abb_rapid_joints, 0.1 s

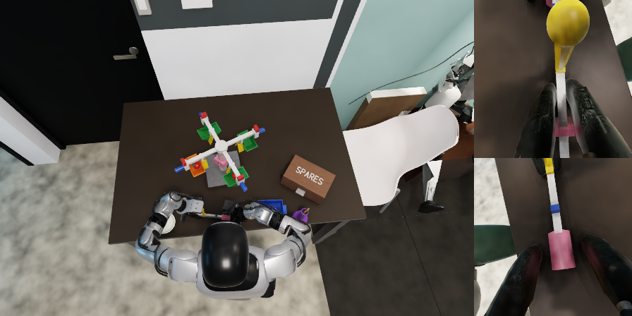R joints -36 -33 58 -6 27 36 28, 225 19 15, 8 66 -75, 99 -16 -4, 43. L joints -34 58 -44 14 -6 0 -71, 241 134 19, -10 -52 -85, -99 15 3, 8. Camera -102 -7 1198, 45 -2 -89, -4 -100 1
T_ROB_R: MoveAbsJ [-35.7,-32.9,58.0,-6.2,26.7,35.9,27.9], vmax, fine, tool0;
T_ROB_R: g_MoveTo 43.5;
T_ROB_L: MoveAbsJ [-34.2,57.9,-44.4,13.9,-5.5,-0.1,-71.1], vmax, fine, tool0;
T_ROB_L: g_MoveTo 8.1;

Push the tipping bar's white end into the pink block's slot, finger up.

T_ROB_R: g_MoveTo 40.2;
T_ROB_L: g_MoveTo 0.0;
